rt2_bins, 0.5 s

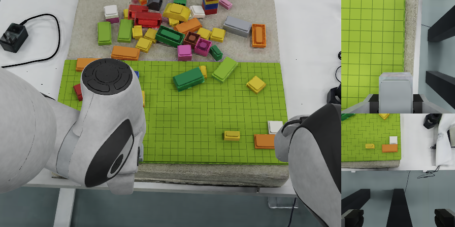R 325 -249 249, -3 1 -100, -1 -100 -1, 78. L 415 79 40, 0 0 -100, -100 -5 0, 31. Camera 120 -19 786, 46 2 -89, 4 -100 0

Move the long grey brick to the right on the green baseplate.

0 128 128 128 128 128 128 0 127 120 120 127 128 123 255
